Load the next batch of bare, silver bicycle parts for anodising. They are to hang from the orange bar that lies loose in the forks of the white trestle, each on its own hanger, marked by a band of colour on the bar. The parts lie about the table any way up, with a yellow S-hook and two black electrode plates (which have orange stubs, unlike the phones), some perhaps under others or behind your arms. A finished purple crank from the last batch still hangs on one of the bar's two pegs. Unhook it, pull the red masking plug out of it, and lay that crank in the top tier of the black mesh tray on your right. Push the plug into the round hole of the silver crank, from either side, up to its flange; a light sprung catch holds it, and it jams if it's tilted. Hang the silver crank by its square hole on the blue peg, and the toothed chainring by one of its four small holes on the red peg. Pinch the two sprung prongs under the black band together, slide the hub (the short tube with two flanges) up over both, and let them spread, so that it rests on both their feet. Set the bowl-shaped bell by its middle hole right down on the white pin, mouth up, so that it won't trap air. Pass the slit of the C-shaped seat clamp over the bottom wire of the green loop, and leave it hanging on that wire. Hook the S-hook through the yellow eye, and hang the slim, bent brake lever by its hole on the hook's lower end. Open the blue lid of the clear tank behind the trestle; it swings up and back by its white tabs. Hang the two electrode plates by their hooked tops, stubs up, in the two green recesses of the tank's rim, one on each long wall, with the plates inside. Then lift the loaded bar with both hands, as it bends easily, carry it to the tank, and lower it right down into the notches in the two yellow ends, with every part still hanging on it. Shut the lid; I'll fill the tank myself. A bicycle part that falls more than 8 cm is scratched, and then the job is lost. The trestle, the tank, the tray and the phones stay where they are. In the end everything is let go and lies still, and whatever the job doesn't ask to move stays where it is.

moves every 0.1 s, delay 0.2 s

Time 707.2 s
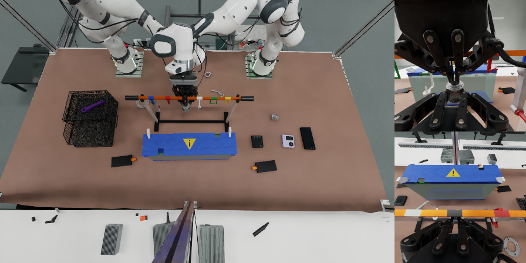C572 R481692352499585447400500503012e383596440 L482702349498516401400504503029e573614434

hold
hold
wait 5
R500500500500500500532
R500500500500500500532
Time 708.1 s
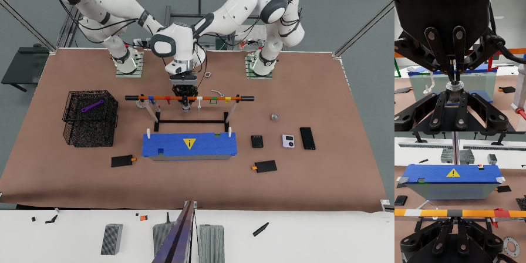C572 R481692352499585447400500503012e383596440 L482702349498516401400504503029e573614434

R500500500500500500532
R500500500500500500521
R501500501500500500509
R502500502
